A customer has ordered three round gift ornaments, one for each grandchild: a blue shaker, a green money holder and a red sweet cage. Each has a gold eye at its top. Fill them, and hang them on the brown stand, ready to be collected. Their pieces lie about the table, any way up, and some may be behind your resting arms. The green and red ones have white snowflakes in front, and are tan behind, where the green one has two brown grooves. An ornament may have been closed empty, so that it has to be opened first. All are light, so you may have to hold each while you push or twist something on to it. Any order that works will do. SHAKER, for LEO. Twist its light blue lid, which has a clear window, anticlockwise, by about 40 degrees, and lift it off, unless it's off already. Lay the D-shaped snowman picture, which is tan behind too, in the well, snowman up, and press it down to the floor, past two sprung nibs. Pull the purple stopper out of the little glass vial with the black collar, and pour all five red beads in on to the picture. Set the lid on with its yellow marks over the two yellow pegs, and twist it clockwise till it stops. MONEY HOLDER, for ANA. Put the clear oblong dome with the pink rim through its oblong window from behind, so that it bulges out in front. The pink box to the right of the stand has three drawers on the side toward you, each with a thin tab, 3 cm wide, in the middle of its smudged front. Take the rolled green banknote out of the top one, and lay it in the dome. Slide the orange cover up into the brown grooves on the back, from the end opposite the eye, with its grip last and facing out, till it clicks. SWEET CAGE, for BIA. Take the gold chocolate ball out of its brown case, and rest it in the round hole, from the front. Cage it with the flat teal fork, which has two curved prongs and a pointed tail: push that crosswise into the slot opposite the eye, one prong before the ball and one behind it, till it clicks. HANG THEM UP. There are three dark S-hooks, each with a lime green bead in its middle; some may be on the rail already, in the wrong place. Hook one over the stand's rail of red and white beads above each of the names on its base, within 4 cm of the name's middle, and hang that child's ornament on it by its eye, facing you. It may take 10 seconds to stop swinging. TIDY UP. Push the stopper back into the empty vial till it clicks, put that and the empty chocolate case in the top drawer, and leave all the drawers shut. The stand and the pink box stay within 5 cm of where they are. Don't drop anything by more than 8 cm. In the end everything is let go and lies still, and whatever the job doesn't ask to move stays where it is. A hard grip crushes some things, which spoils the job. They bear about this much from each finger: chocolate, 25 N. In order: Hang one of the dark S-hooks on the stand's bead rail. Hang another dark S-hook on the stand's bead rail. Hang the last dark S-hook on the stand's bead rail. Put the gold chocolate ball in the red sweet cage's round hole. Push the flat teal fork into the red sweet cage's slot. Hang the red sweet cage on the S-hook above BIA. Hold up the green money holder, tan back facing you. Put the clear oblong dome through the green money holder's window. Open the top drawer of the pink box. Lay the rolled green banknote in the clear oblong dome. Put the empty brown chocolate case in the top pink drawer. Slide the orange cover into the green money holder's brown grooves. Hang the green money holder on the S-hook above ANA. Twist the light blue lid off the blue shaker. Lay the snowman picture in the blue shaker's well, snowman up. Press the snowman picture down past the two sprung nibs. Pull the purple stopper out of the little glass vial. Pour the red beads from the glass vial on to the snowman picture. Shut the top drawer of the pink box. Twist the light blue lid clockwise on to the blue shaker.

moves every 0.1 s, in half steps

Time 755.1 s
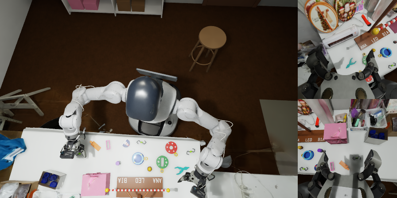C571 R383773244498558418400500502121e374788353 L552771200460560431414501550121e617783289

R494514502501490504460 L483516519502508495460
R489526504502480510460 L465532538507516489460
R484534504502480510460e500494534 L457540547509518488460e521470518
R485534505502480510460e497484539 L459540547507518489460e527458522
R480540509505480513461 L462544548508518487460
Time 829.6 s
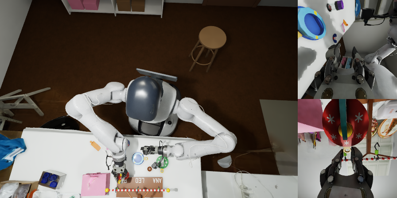C571 R451782208500546411600494497024e403712312 L482807260403525507476404514032e606741268

R477478483468500512490e504504492
R485492493483500506490e508496497
R496504499
hold
hold
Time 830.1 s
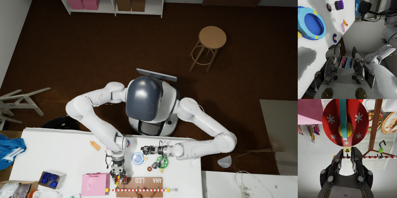C571 R449780206498536407600497497024e403713311 L482807260403525507476404514032e606741268

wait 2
R499502492503500501490
R498506484
R500510481498502501490
R499516485496502499490
R500520487487500500490
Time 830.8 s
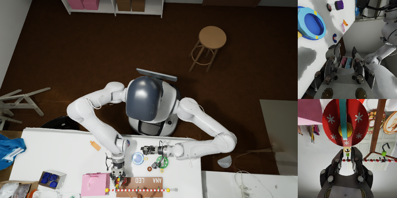C571 R448782203497533406600497496024e405715308 L482807260403525507476404514032e606741268

R502518487481500500490e508524469
R502524493483500500490e507526468
R502520495482500502490
R501516497485500501490
R500516500492500501490
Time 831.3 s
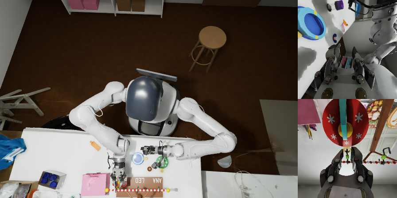C571 R449784201497517402600497496024e405721301 L482807260403525507476404514032e606741268

R499510498492500501490
R501508497489498500490
R502508499494498500516
R501508502500500500516
R500502500500500500513
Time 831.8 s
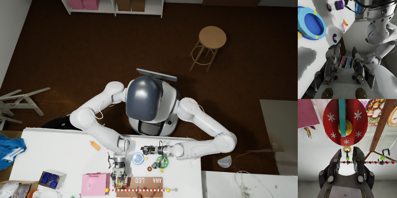C571 R449785200497512401600497497037e405724299 L482807260403525507476404514032e606741268

hold
hold
hold
hold
R501498515
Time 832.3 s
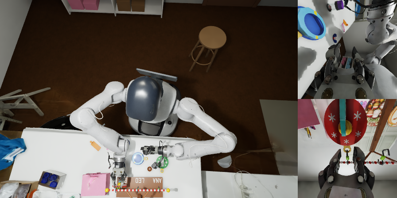C571 R449786201498512401600497497038e405724299 L482807260403525507476404514032e606741268

R501498525
R501496525
R499496515
R500496513
R498496513
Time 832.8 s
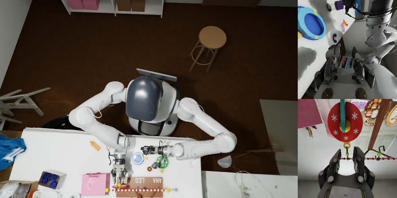C571 R449785206498512401600497497038e404724301 L482807260403525507476404514032e606741268

R498496513e504488505
R498496513e506488504
R502496512
R502498512
R499498509
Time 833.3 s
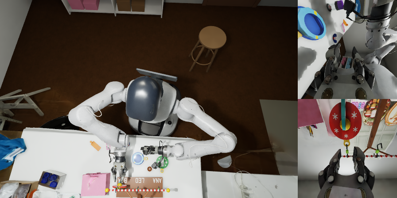C571 R449785209498512401600497497038e404722302 L482807260403525507476404514032e606741268

R498498505
R496498501
hold
hold
R517510507508496504540 L529500492
R536522512515492507540 L558498483
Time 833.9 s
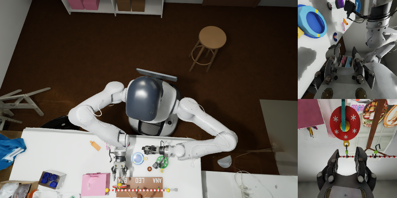C571 R451787210499516401600499499061e404721302 L486807260404525508476404514032e609742271

R548522517518488508540 L570498475
R534512511512492504535 L546498479
R534512511510492505523 L546498479e540530552
R541522513517488507510e534474500 L561498480e549542570
R550524516518486508500e539472503 L571496472
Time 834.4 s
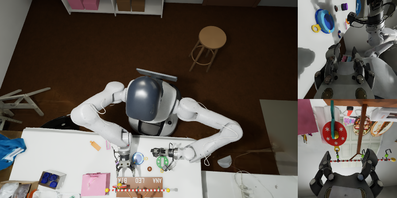C571 R461793213506531405600503508106e410716302 L501807256404525508476404514032e620749286

R533510509511492507500 L546494479
R533514509512492504500 L546496479
R540520511515490505500 L561496480
R548522515515488507500 L571498472
R536512511510490505500 L546496479
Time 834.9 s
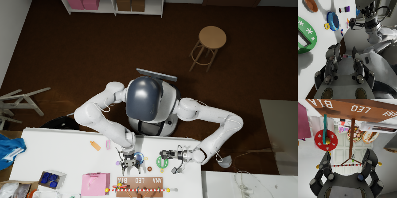C571 R470798217512543411598507516106e417713302 L515806252404525508476404514032e627758300

R535512509512490504500 L546496479
R541520513517490507500 L561496480
R550520514515488507500 L571496472
R535512509510490505500 L548496479
R535514509512492504500 L548496479
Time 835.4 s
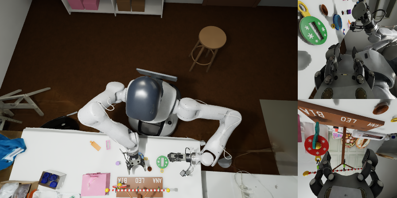C571 R479804220516556418596509525106e422711301 L529806248404525507476404514032e628764308

R541520513515490507500 L561496480
R550522516517486507500 L571498474e503496514
R535512509510490505500 L548498480e502490506
R540516511513490506500e538494499 L518502491
R555530518522486509500
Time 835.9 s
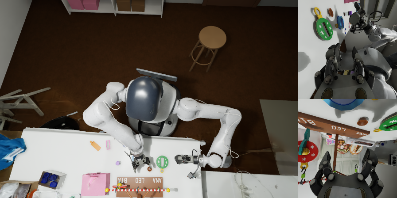C571 R489810224520569430593510536106e430710300 L540805244403525507476404514032e628764310

R550522514517488507500
R550520514515488507500
R556532520522484509500
R550526516517486507500
R548524515517488507500
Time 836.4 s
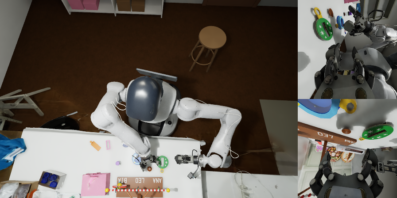C571 R501816228521581445588509547106e440711298 L540805244403525507476404514032e628764310

R559532521524486508500
R550526516517488507500
R548526515515488507500e520532474
R549528518520488508500e519540470
R551526518520488503500
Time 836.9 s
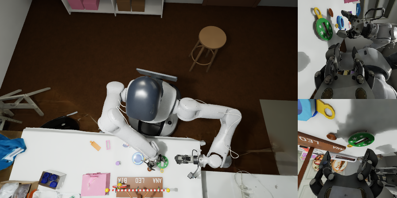C571 R512823233520591463581506558106e447718293 L540805244403525507476404514032e628764310

R531516510511492502500
R524514506508494504500
R525514510510494503500e503532480
R527514509510494503500e498536475
R525512510509496501500
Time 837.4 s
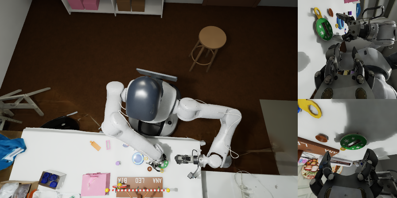C571 R518827234519594472578503562106e449724289 L540805244403525507476404514032e628764310

R519510506506496500500
R515508507504496501500
R513508506505498502500e495526485
R513508506505496502500e491530482
R518508508506498498500
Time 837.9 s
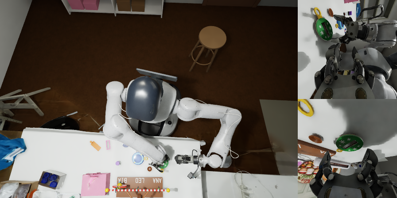C571 R521829236518595476576502564106e450729287 L540805244403525507476404514032e628764310

R513504506504498501500
R508502504
R505502502e494512494
R503502503e491510493
R503502503
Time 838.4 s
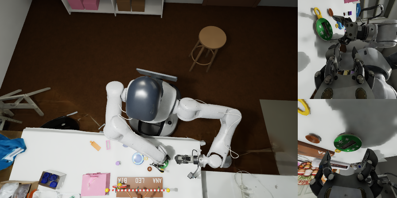C571 R522829236517596478576501565106e450731286 L540805244403525507476404514032e628764310

R501500502
hold
hold
R501520497
R503540497
R502542499
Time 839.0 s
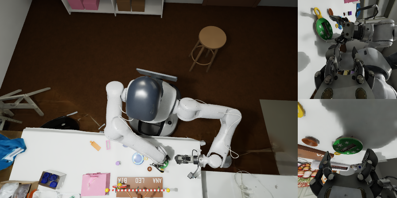C571 R523833236518596478576501565106e450734284 L540805244403525507476404514032e628764310

R503534501e490536484
R502520499e484532486
R504512505
R502504499501500497460
R499500498499500498460
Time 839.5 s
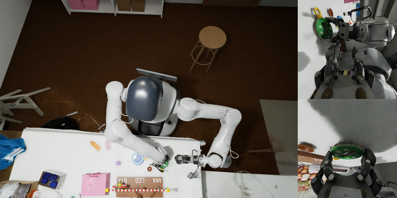C571 R523837236518596478576501566098e449738283 L540805244403525507476404514032e628764310

R499500498499500498460
R500500500500500500460
R500500500500500500460
R502460499
R503420501
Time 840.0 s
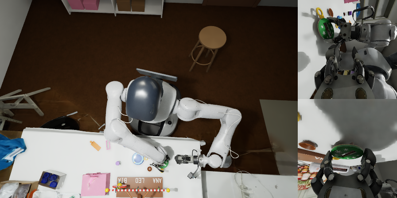C571 R523833236518596479575501566098e449737283 L540805244403525507476404514032e628764310

R501436496
R499476496
R498500501
hold
hold
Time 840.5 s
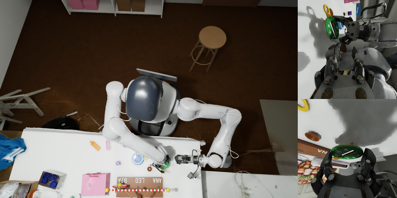C571 R523827236518596478575501566098e446732285 L540805244403525507476404514032e628764309

R477484513495496491490 L474494503501504496488
R456468524489490483490 L445488507500510489488
R451464522489490483490 L440486511498512490493
R451464522489490483490 L440484511498512490500
R448462527486488479490 L436486510500514489500
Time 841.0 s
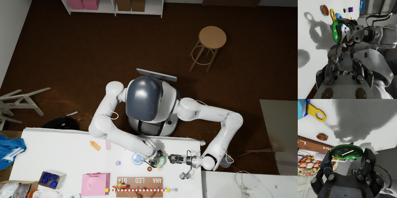C571 R514820241534590472569497573098e428727288 L527803246407533514469406516021e627758301

R449464525489490483490 L442484510501514491500
R447466523489490483490 L444488510500512489500
R449464523487488481490 L441488508500512489500
R451470522490492484490e428482549 L445486511500512489500
R468482512494496489490e463486533 L469494507500508494500
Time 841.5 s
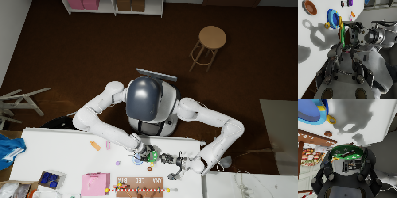C571 R503812247550580468561494579098e407723298 L513800248412540523463409518021e621748287

R474484509495496493490 L474494505499506496500
R476482511495496491490 L474494503500504494500e487492477
R476484509495496491490 L472494506500506494500e486494478
R479488507495496493490 L476494504501506497500
R483490506496498495490 L482498502
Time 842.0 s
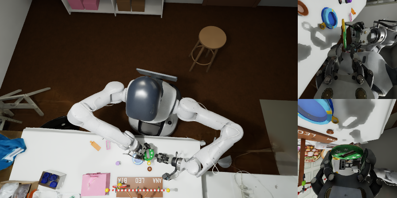C571 R498809250556576467557494582098e400723304 L507798249414543527461410519021e618745282

R487490505496498495490 L487498500499502496500
R489492504 L490498502
R491494503499498496490 L488496502499502498500
R491494505498498494490 L488496502
R489494504496498495490 L488496502501502497500
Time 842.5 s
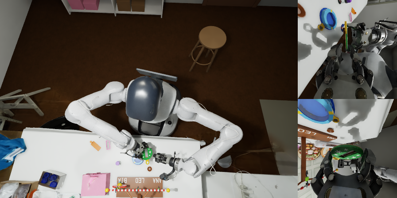C571 R495807251560573466555493583098e396724308 L504798249416545528459411520021e616744279

R492496503 L492498503
R496496501
R500498500
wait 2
L490504502
L482508504
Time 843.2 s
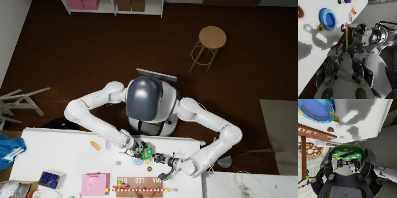C571 R495806252561572466554494584098e394724309 L502798249416546528458411520021e615743278

L481510507
L486508507
L491506505
L491506505
L489506506
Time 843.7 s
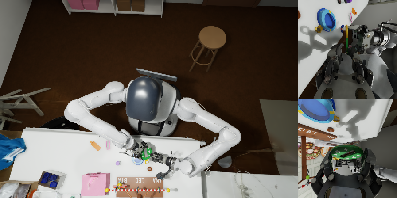C571 R495806251561572466554494584098e394724309 L499800250416546528458411520021e613742276

L490506508
L493504505
L495504504
L495504504
L497502503499502498478
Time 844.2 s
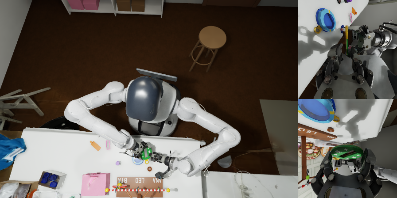C571 R495806251561572466554494584098e394724309 L497801251416546529458411520015e612742275

L499500503499502498478
L499500503500500500490
L501500502500500500495
L501500502500500500495
L501500502500500500495
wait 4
R500500500500500500514
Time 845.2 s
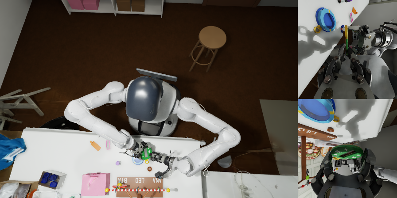C571 R495806252561572466554494584098e394724309 L497801251416547529458412520006e612742274

R500500500500500500512
R500500500500500500510
hold
hold
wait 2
R489488506
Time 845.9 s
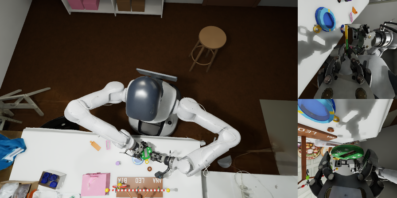C571 R494806252561572466554494584108e394724310 L497801251416547529458412520006e612742274

R479474512
R473466514
R473466514
R484480508
R494492500
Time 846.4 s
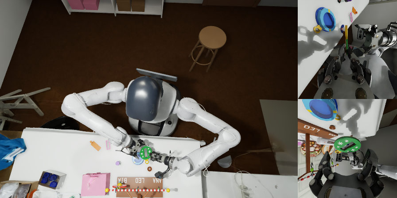C571 R490800254561572466554494584108e390722317 L497801251416547529458412520006e612742274

hold
hold
R470510506508508505460 L492500503488504502495
R440520511517518511460 L487502505476508504495
R445516507512516510460 L488500509478508504495
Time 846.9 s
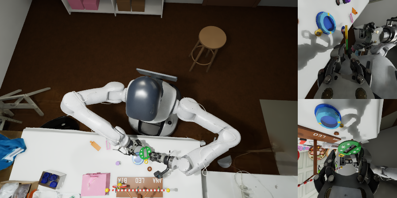C571 R482803256555577467560491579070e388722320 L496801251416548526460414531006e612742275

R445516507512516509463 L488500509478508504495
R436520510515520512475 L486500509472510506495
R446516509512516509489e496490525 L488500509478508504495
R448516508512516509500 L488500509478506504495
R436520512515518512500 L486500507474508505495
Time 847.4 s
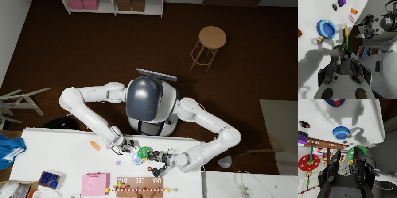C571 R467808259542586470573488567039e386720326 L493802252416551521466422552006e612741275

R446516509514516510500 L486500509478508504495
R445516507513516508500 L488500509478508504495
R435520509515518512500 L487500511474510505495e504510501
R445518507512518510500 L488500509478508504495e504512501
R445516507512516509500 L486500509478506504495
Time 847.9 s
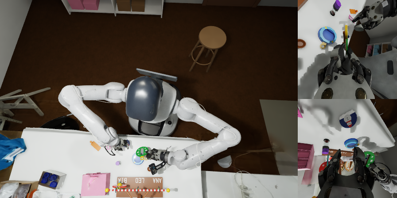C571 R453813261530592476583487554039e385720329 L490802254416552516473434570006e612743275

R436520512515518512500 L486500509474508505495
R445516507512518510500e507486508 L489500510481508505495
R447516506512516509500e510484505 L488502509478508504495
R435520509515518512500 L486502509474508503495
R444518510514516510500 L487500511480508503495
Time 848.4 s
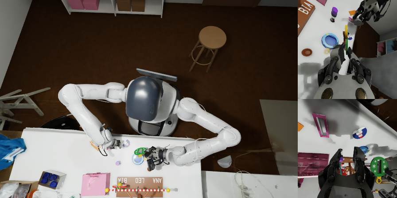C571 R438818264518597485591489539039e385718331 L487802255415552510480451585006e612743275

R444518510514516510500 L487500511479508506495
R436520512515518512500 L484502510472508506495
R446518509512516510500 L487504511480508503495
R446518509512516510500 L489502510480508503495
R436522510517520513500 L486502509474510505495e501512496
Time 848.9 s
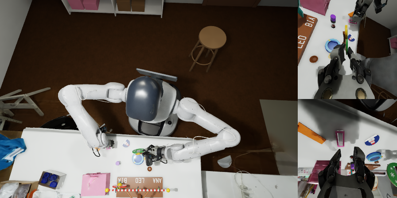C571 R423823267507600496597494523039e386718330 L484802256414550504488471595006e612743274

R444520510514516510500e514490484 L488502513478508504495e501512496
R474510505506508504500e512490491 L487502511476508504495
R492502503 L483500512469510507495
L482502515466512506495
L483504517468512505495
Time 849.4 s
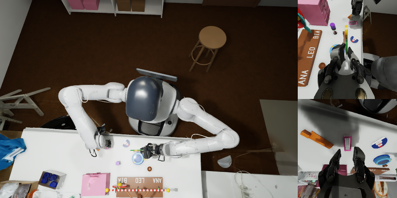C571 R418825268504600500598496518039e388717329 L480802257412547498497499600006e610745272

L482504515466512506495
L483506517466512506495
L483504517468512505495
L483504517468514505495e491514486
L481504518466514506495e488516485
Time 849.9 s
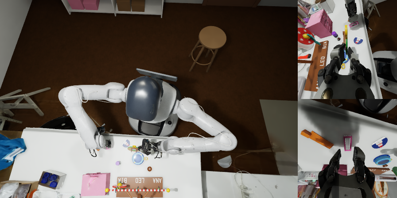C571 R417825268504600500598496518039e388717329 L476803259409541493507532595006e608746269

L480504516466512506495
L481502518466512506495
L483504517468512505495
L483504517468512505495
L483504517466512506495
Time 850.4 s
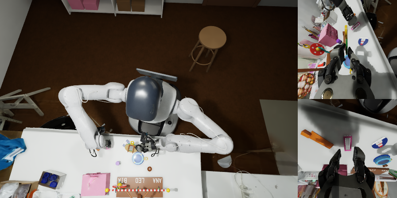C571 R417825268504600500598496518039e388717329 L471802262406532490513562578006e603747265

L483506517466514506495
L483508517468514505495e481514483
L483506512467512503495e481516483
L483504512466510506495
L481502513466510506495
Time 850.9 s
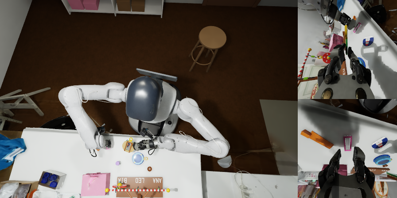C571 R417825268504600500598496518039e388717329 L466803265403524491516584552006e597749260

L484508514467512503495
L483504512466512506495
L483506511466512506495
L483506512470512505495
L487506511474508503495
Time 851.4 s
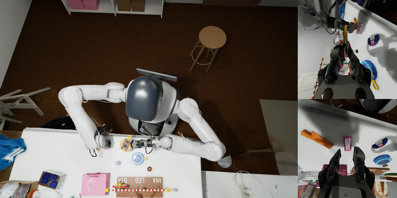C571 R417825268504600500598496518039e388717329 L462803267402517494516596522006e590749256

L491504510478508504495e489512493
L491504510480508503495e492512495
L489502506480506503495
L488502509480508503495
L492502507486506503495
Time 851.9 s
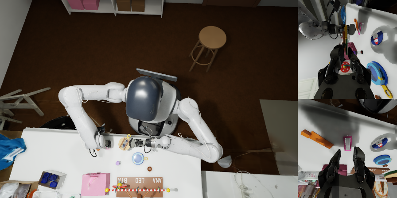C571 R417825268504600500598496518039e388717329 L460803269401514497514599503006e587750254

L497502503
L499500504
hold
hold
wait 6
R502520499
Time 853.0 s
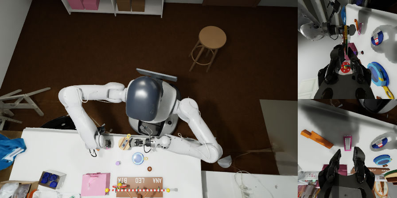C571 R418825268504600499598496518039e388717328 L459804270401513498513599500006e587751254

R504538499501500502500
R503540503
R501532502
R500518500
R500510500
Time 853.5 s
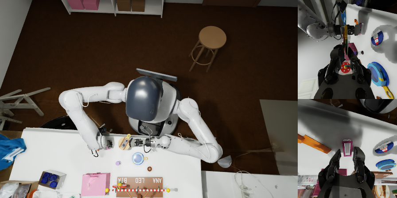C571 R418832268503600500598497517039e388719324 L459804270401513498513599500006e587751254

R500504500502500499461
R500502500502500499461
R502502499500500500474
R502502499500500500474
R502502499500500500474
R500462500
R501422502
